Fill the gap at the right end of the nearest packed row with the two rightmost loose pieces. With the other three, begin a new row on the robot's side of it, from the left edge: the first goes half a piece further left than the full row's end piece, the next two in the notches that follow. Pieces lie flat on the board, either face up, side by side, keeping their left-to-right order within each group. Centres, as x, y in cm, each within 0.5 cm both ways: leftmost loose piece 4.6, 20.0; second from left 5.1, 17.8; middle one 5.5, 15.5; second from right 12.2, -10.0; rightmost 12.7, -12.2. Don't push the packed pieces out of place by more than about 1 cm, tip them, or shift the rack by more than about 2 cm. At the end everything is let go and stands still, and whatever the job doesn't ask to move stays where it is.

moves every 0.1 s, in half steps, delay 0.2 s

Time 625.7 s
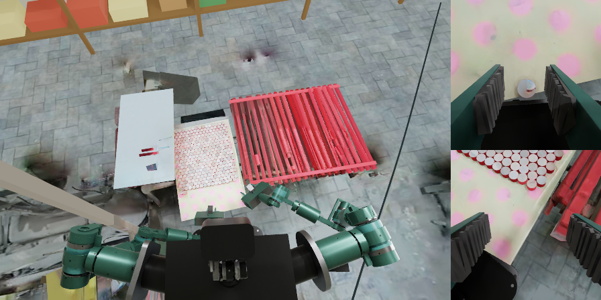C566 R522864350466583545577497564066e613790291 L473885328503585552600498499035e410788281

L502526502
L500522500
L502514500500500500495
L502508498500500500495
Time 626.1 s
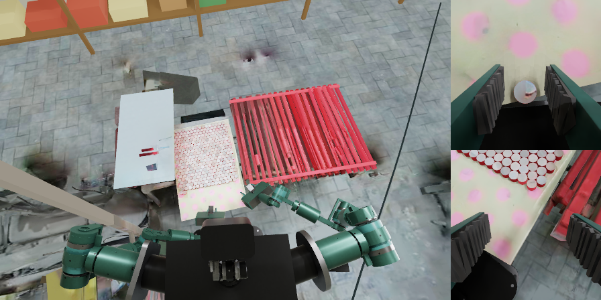C566 R522864350466583545577497564066e613790291 L473890329503585553600498498035e413787279

L500504498500500500493
L500502500500500500493
L500500500500500500493
L500500500500500500493
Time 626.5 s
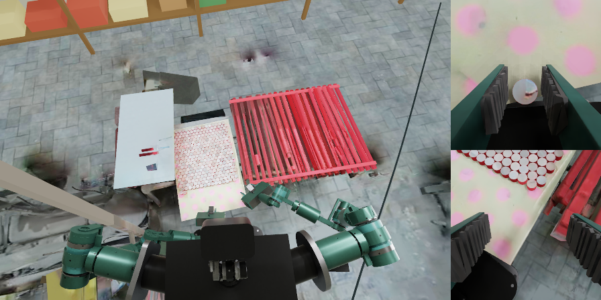C566 R522864350466583545577497564066e613790291 L473892328503585553600498498027e415787278

L500500500500500500493
L500500500500500500493
L500500500500500500493
L500500500500500500495
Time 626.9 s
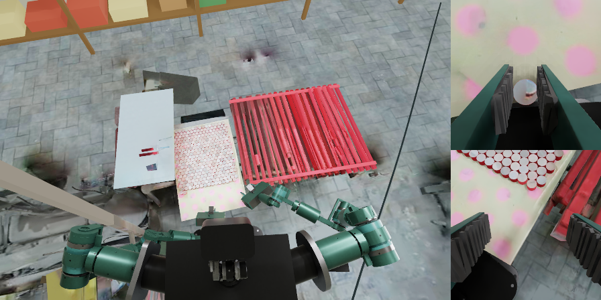C566 R522864350466583545577497564066e613790291 L473892329503585553600498498020e415787278

L494482506500492500495
L486466509500482500507
L454466534500476500500
L425470556500472498500
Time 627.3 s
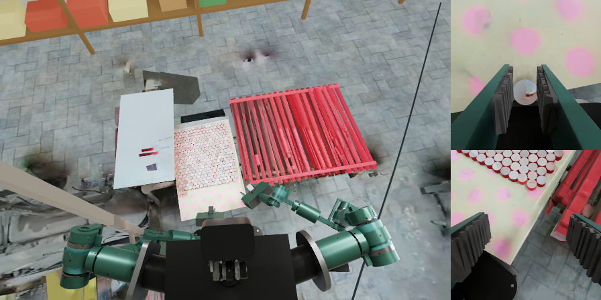C566 R522864350466583545577497564066e613790291 L473890328500585553600498503020e414787279

L408480570500468500500
L402490571500466500500
L411498566500468498500
L419502560498470500500
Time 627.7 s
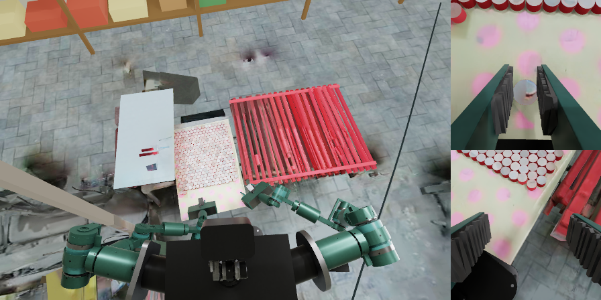C566 R522864350466583545577497564066e613790291 L456884340489585551597497525020e405787286

L435508549498474500500
L448514539500478500500
L471518523500488500500
L490520509
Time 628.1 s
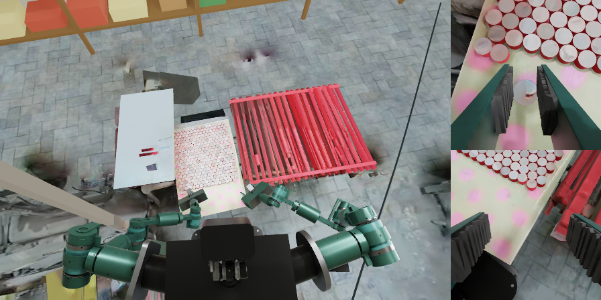C566 R522864350466583545577497564066e613790291 L440886352479586547589497545020e401786291

L498510504
hold
hold
hold
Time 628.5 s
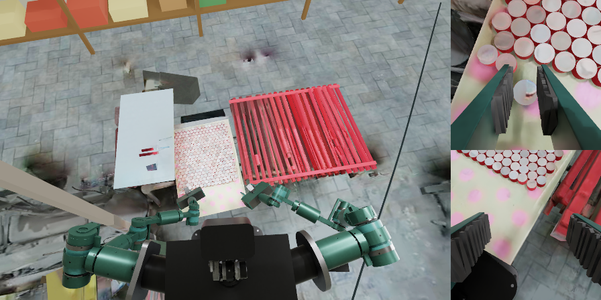C566 R522864350466583545577497564066e613790291 L437889354477586546588497548020e403786291

L500508502
L502514502
L502514500
L502512502
L500508502
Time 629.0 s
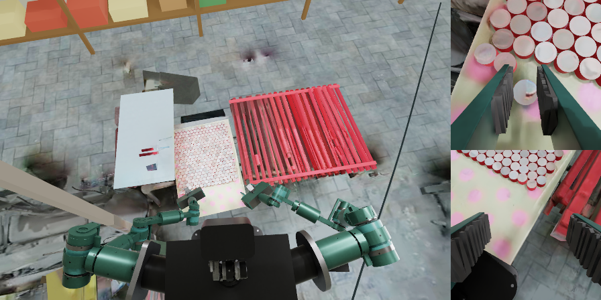C566 R522864350466583545577497564066e613790291 L437890355477586546588497548020e404786291

L502504500
L502502498500498500514
L500500498500498500507
L506500490
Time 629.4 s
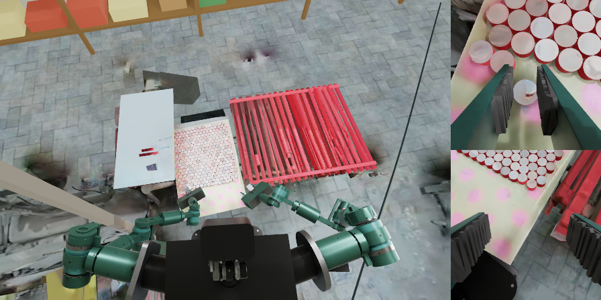C566 R522864350466583545577497564066e613790291 L437892355477586546587497548023e406785290

L513502479
L515502473500500500493
L518500469500502500495
L507500486500500500493
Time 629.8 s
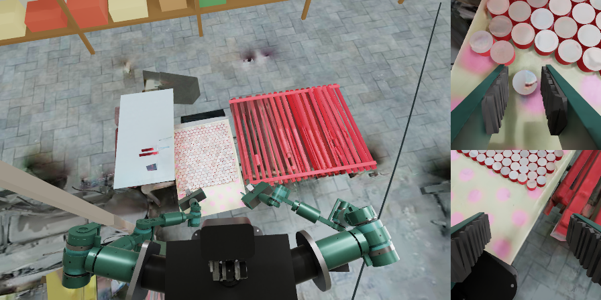C566 R522864350466583545577497564066e613790291 L439892352477586546587497549026e408786289

L496502504500500500493
L494502510500500500493
L494500510500500500493
L496500510500500500494e493496516
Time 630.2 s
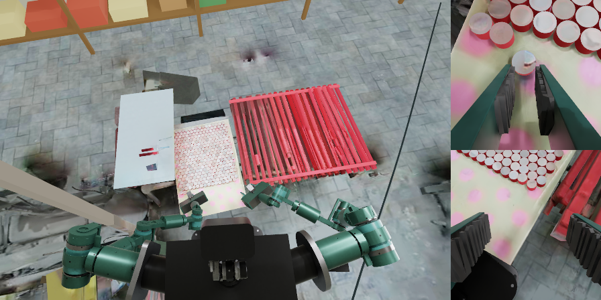C566 R522864350466583545577497564066e613790291 L441892350477586546587497549016e408786288

L494500510500500500495e493496516
L493498512500500500495
L493500512
L495500512
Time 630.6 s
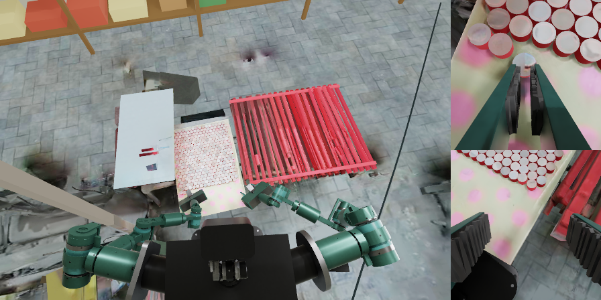C566 R522864350466583545577497564066e613790291 L440892352477586546587497548007e407785290

L494500510
L494500508
L496500506
L496500506
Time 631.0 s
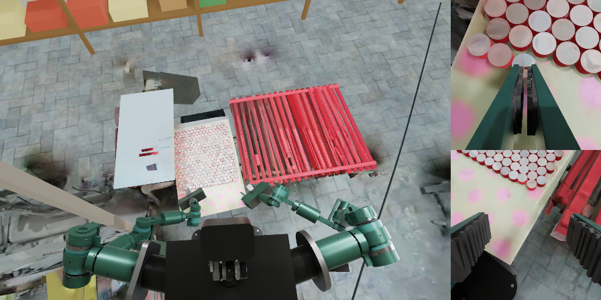C566 R522864350466583545577497564066e613790291 L438892354477586546587497549004e407785291

L496500506
hold
hold
hold
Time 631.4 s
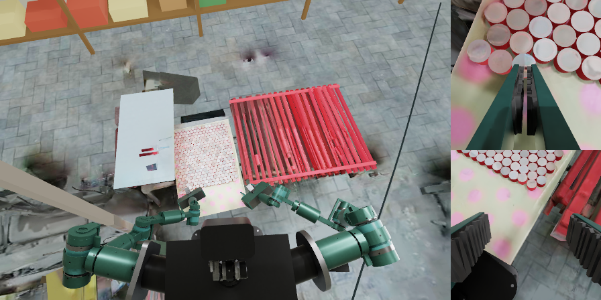C566 R522864350466583545577497564066e613790291 L438892355477586546587497549004e406785292

hold
L504486490
L507470482
L510458460502500500508
L515450439500500500508
L515452431500500500523
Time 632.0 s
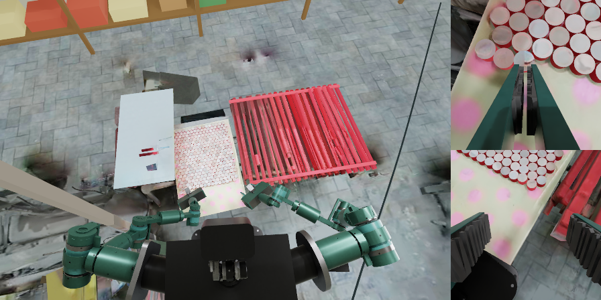C566 R522864350466583545577497564066e613790291 L439888352477586546587497549006e402785292

L515458433500500500520
L513464447500500500530
L510466460500500500520
L505474476500500500530
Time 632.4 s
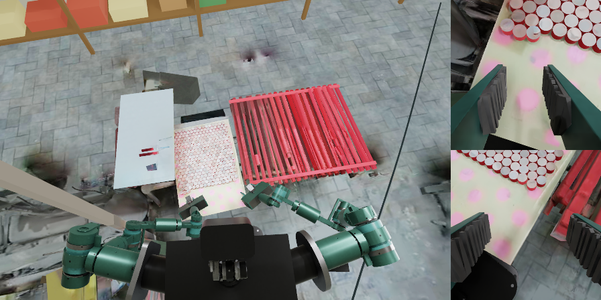C566 R522864350466583545577497564066e613790291 L442878338478586546588497548035e396788288

L502480490500500500520
L500488498500500500511
hold
hold
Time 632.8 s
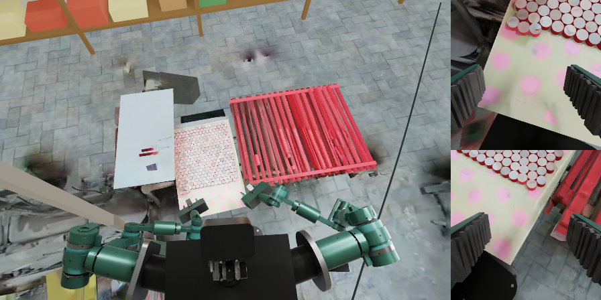C566 R522864350466583545577497564066e613790291 L443872334478586546587497549069e395789287

hold
hold
hold
hold
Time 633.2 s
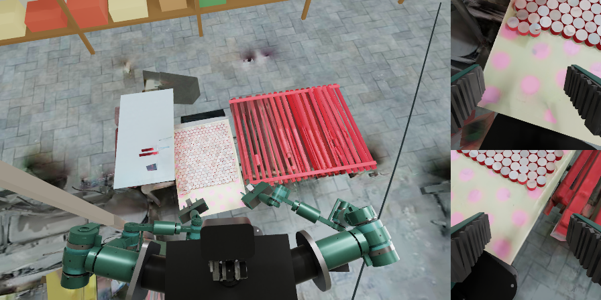C566 R522864350466583545577497564066e613790291 L443872334478586546587497549070e394789287

hold
hold
hold
hold
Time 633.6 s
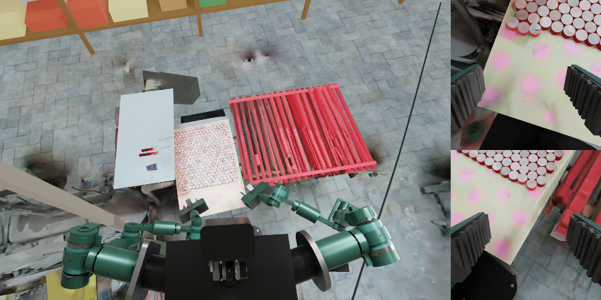C566 R522864350466583545577497564066e613790291 L443872334478586546587497549070e394789287

hold
hold
hold
hold
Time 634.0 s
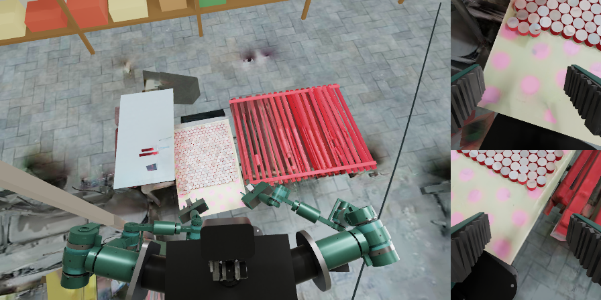C566 R522864350466583545577497564066e613790291 L443872334478586546587497549070e394789287

done
